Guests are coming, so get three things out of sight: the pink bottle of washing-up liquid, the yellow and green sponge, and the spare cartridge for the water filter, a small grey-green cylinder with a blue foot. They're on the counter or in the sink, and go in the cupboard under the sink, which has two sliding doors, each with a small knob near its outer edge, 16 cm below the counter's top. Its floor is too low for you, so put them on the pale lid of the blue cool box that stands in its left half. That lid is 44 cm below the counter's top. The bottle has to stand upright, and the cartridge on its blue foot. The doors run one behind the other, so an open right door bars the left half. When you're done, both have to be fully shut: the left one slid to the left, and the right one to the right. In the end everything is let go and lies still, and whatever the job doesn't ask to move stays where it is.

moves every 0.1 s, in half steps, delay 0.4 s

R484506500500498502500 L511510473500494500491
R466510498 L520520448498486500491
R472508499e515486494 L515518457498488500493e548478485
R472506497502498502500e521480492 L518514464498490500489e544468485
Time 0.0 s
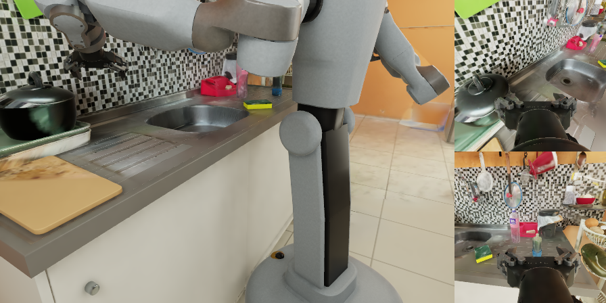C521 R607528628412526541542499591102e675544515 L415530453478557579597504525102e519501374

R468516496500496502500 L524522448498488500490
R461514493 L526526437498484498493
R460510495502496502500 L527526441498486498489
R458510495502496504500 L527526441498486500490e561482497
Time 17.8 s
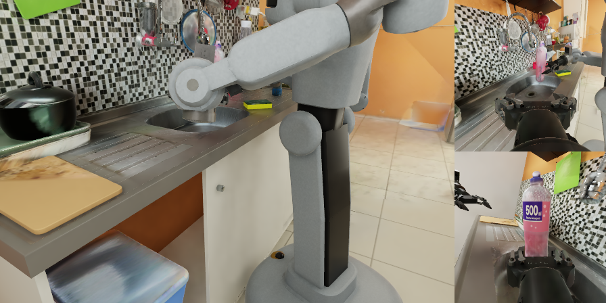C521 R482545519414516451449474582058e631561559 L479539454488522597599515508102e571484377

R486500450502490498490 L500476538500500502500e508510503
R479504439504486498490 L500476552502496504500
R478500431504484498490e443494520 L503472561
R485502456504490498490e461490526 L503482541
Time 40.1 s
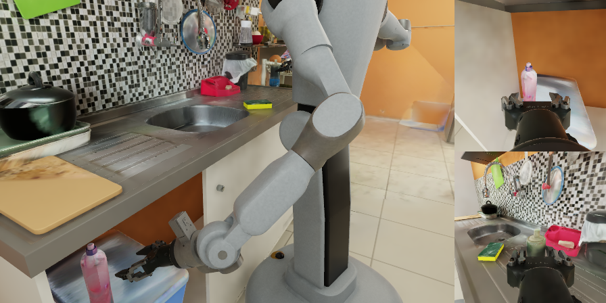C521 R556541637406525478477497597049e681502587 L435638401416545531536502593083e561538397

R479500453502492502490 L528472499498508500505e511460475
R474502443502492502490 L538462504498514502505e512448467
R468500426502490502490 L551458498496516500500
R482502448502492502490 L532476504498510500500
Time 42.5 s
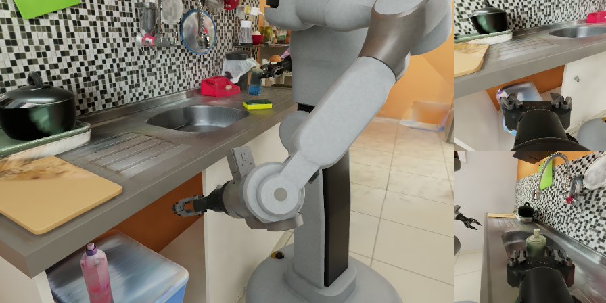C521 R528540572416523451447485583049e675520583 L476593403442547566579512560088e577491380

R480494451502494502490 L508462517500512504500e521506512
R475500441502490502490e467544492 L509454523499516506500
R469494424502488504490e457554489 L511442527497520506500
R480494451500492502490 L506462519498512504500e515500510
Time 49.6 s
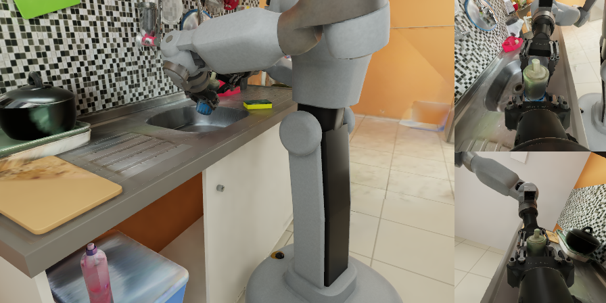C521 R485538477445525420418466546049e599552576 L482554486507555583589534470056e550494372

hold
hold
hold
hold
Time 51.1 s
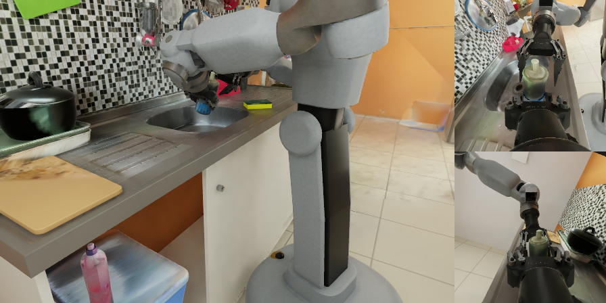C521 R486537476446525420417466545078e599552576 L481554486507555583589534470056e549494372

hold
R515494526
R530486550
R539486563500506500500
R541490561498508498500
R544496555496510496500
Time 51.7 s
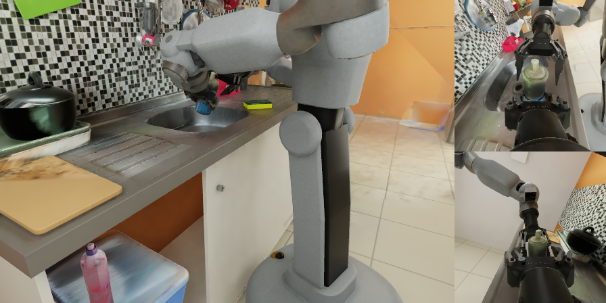C521 R487537477446525420417467545079e602552578 L481554486507555583589534470056e549494372

R542504557497514494505 L506502481502496498490
R544508557497518492505 L511504461502492496490
R544512557495518489500 L508508451500490496490
R530506536497512494500 L504504468
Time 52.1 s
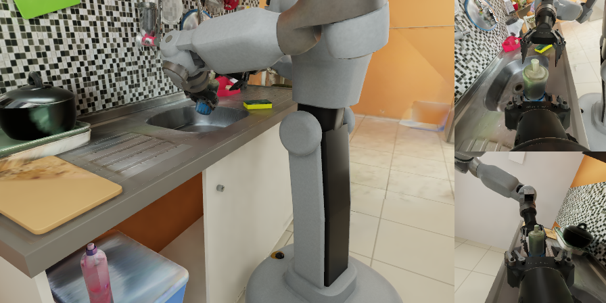C521 R494536490443526422419469550079e614550582 L481554486507555583589534470056e551493372

R521506527498510496500 L507504459502492496490
R521504525498510496500 L511506441505490495490
R523508529497510494500 L511514425503486494490
R521506529497510494505 L511514425503484494490e560488521
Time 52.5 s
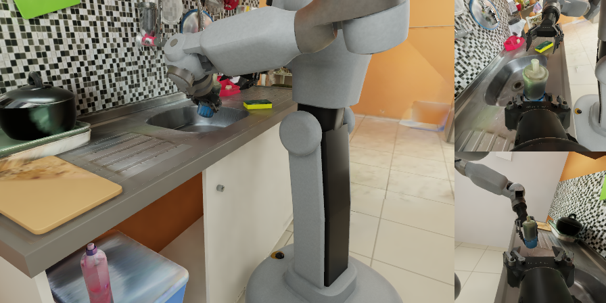C521 R502538501436528428423476559084e628549583 L484555478504554584591533474056e559491373

R521508529499510494505 L513514425501484492490
R521506527498510496500 L511516427501484492490
R516504518498508498500 L508512449500490496490
R516504520498508496500e531480510 L506514448500488496490
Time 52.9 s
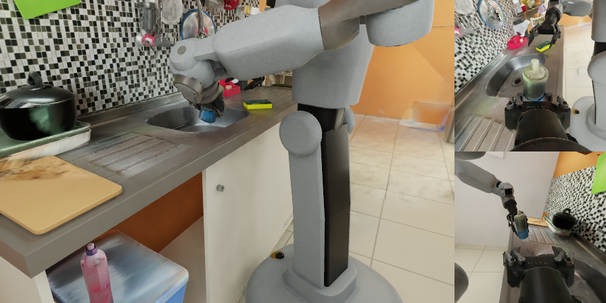C521 R506540506432530432426480565085e637547583 L486556465500551586594530482056e569488376

R517506524498508496500e535476512 L509514439503486494490
R519510528500508496500 L511522425501482492490
R514504518498506498500 L506516448501488494490
R514504520498508496505 L504518450501486494490
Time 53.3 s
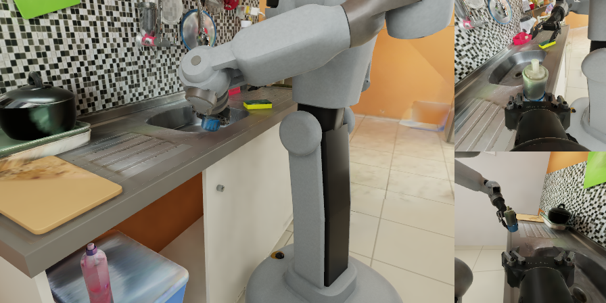C521 R509541511429531436430483570088e644545583 L488558454495551586596527490056e577486379

R517506524498510496505 L503524440501482494490
R519508528498510496500 L507532426501480492490
R514504518498506498500e525476509 L504522450501486494490
R514504520500506498500e525474511 L499530454500484496490e502496502
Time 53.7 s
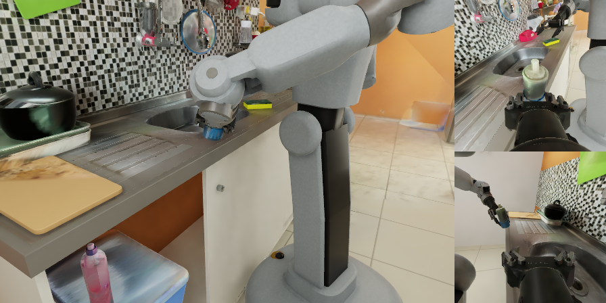C521 R512543516427533440433486573089e651541584 L490561443489550586597523500056e581484382

R517506524500506496500 L496540449501482494490e502502500
R519506528498508496500 L499550437499478492490
R512504520498506498500 L495534459500484496490
R514506520500506496505 L494542469502484496490
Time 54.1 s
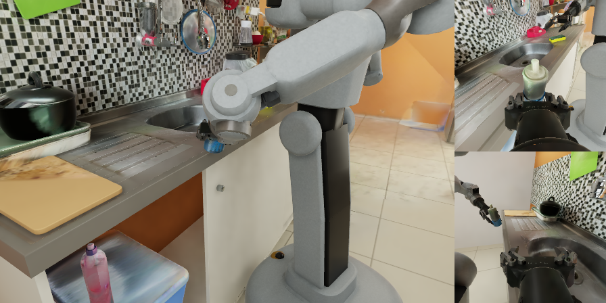C521 R515544521425534444437488577092e657537584 L490567432480550585597520511056e583485383

R515504524500508496505 L486554468502482496490e494526499
R519506530498510496500 L486566464503480494490e492528499
R512504520498506498500 L491546475500486496490
R512506520500506498500e519470510 L488548482500486498490
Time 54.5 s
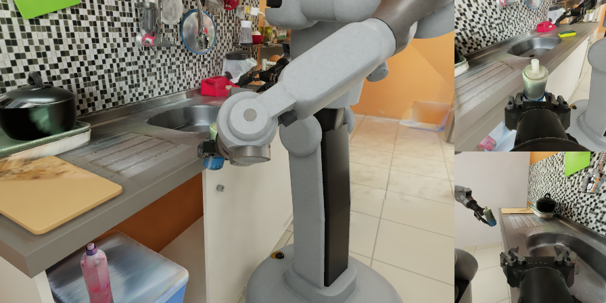C521 R518546526423536447441491580093e662533585 L490575422472550582596516523056e584487383

R515506524500506496500e523464511 L480560484502484500490
R521510529501506494500 L478572485504482498490
R512502520 L485550488502486498490
R512504520500506498505 L483548492502488498490
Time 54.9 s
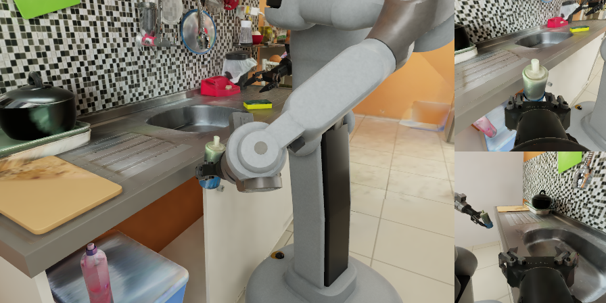C521 R520547531421538451445493583097e667528585 L487585417464551578593514534056e582493384

R515504526500508498505 L477560493502486498490e484538502
R519508530500508496500 L472572499504484498490e481546504
R512504520 L482550498502488498490
R512504520500504498500 L480548500502488498490
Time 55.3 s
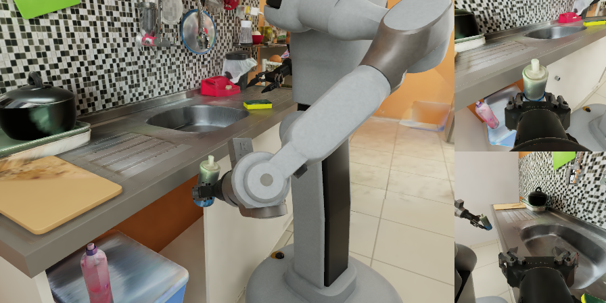C521 R523549536420540455448494585098e671522586 L483596414457549575589512543056e581502385

R515504524500506498500 L472558499500486500490
R519508530500508496500 L469570506502484498490
R514504520 L477548503502488498490
R514504520500504498500 L477548503502488498490
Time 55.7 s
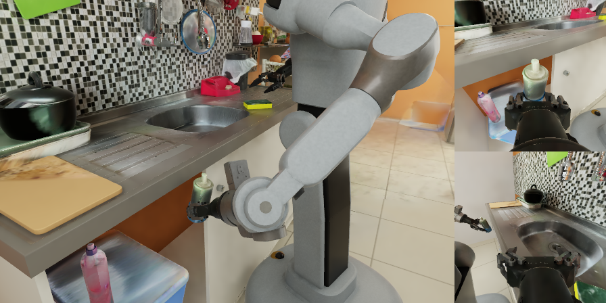C521 R526550541420542458452495587101e675516586 L478607413450549572585511552056e578509386

R515504526500506498500 L467556504500484498490e477532505
R519508530500506496500 L462566514502482498490e473538509
R514506522 L477546509502490498490
R513506524500504496500 L475546509500488496490
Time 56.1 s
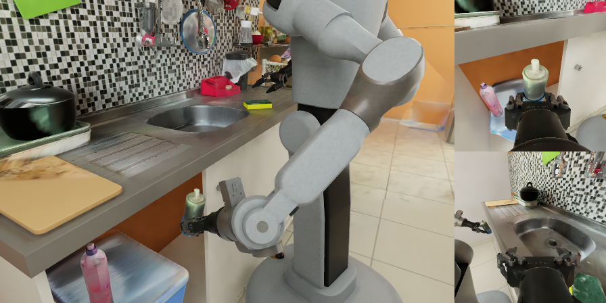C521 R529551546419543461455496589101e679510586 L473618414443548567580510560056e576518389

R517506526500506496500 L463554506500484496490
R520508533502506496500 L456558517502482496490
R516506522 L471544511500488496490e477522505
R513506524500504498500 L469540510500486496490e476516501
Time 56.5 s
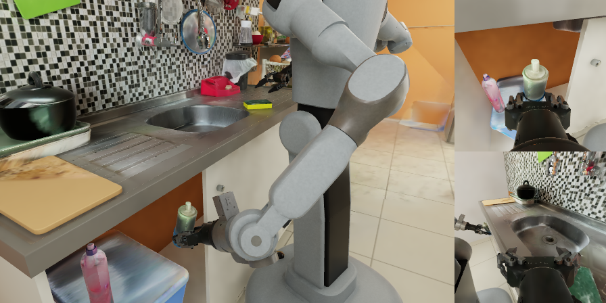C521 R532552550419545463458497591101e681503587 L466629415437549561573509568056e572524391

R517506526500506498500 L461548509500482496490
R522510533500508496500 L455556519501480494490
R516508522500504496500 L468538514500486496490
R516506522500504496500 L466536514500486496490
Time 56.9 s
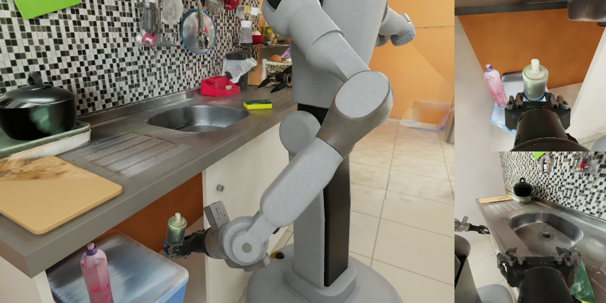C521 R535552555418547466460498592101e683494588 L459638416432550554565507576056e568531394

R519504524500504496500 L458548511499482494490e467524508
R523508531502506496500 L449552522501480494490e458528511
R516506522 L466536516501488494490
R518508520500504496500 L466538516501486494490
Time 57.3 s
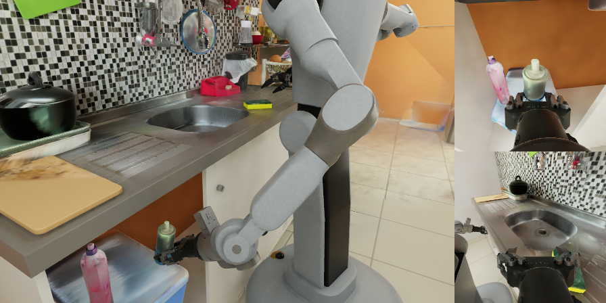C521 R538553560418548469464499593101e684486588 L451647418428552545555505583056e563537397

R519508524498504496500 L454544511499480494490
R523510531500504496500 L445548526501480492490
R518508520 L464534518501486494490e466520514
R520508522500504496500 L464534514498486496490e464518514
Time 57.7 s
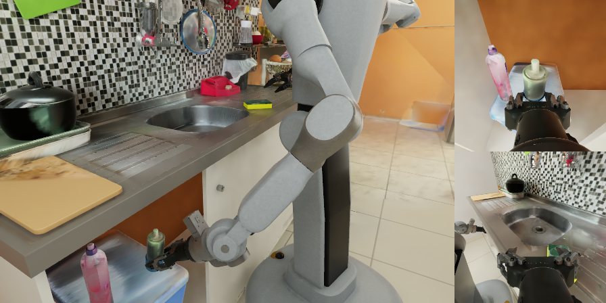C521 R542554565418550472467498594101e684477589 L443656420425556536545503589056e557542400

R525508527499506494500 L458544513497482494490
R525510531501506494500e486446502 L455544523501484492490
R526510535500506496500e484446502 L455542519501486494490
R528510535500506496500 L461544508499486494490
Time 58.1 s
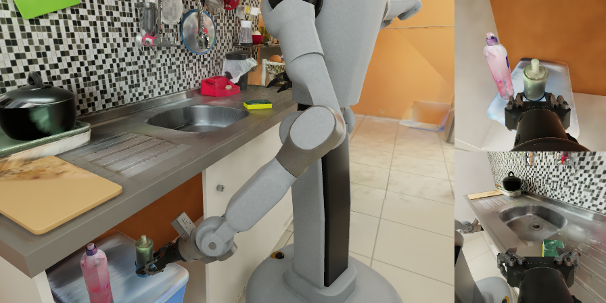C521 R545555570418552474469499595101e683469589 L434664422423559526533502594056e551548405

R525510531501506494500 L472536513500488496490
R516514522500504496500 L481532508500492498490
R506514519500502498500 L487532505e468510518
R502516516500504498500 L489528505498496498490e468508514
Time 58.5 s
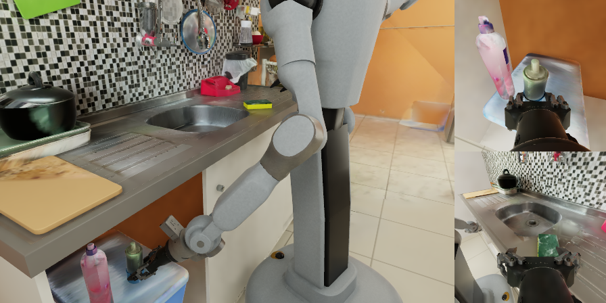C521 R550556577419554477473500596101e681461589 L425672426424562517523501597056e543553411

R501512512 L490522503
R501510510 L495518507
R501510512500502498500 L496514504
R501508510 L498514504
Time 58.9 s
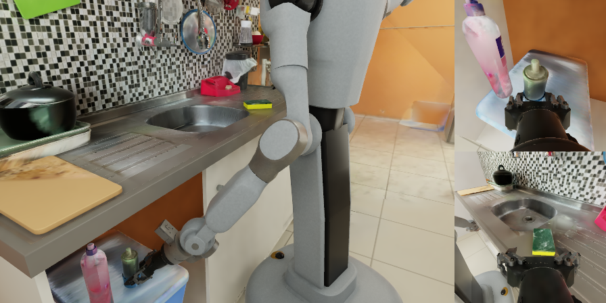C521 R552559581420556480475500597101e680458589 L422678427424563514518501598056e537556416

R501506508 L496512504
R501508506500502498500 L495510505
R501508508 L496510504
R499506506 L497510506
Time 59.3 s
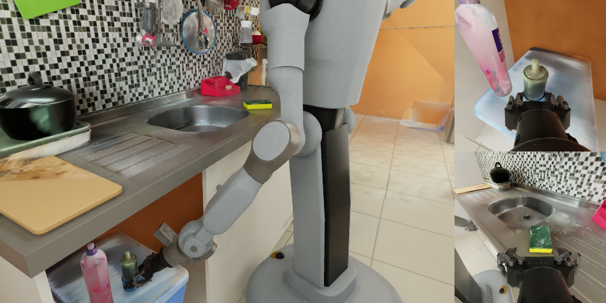C521 R552561583420557481477500597101e681460589 L421681427424564513517501598056e534557419

R500504504 L498506504
L498502504
L500502504
L500502504
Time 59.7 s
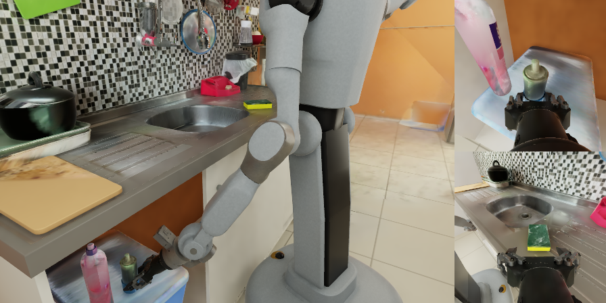C521 R552562584420558482477500597101e681461589 L421683428424564513517501598056e531558420

L500502504
L500502504
hold
hold
hold
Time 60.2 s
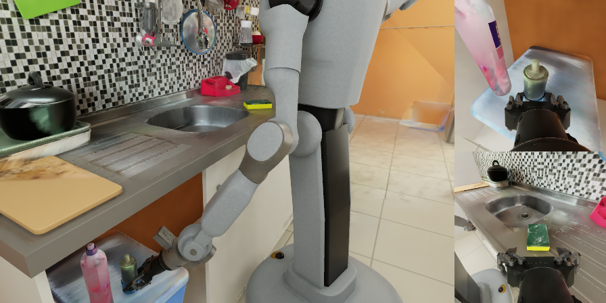C521 R552562585420558482478500597101e681462589 L421683428424563513517501598056e531558421

hold
R488512503498502500500 L502500500500500498514
R475526503
R461532504500504502500 L502500500500500500512
R457534505
R458526499 L500500498500500500511
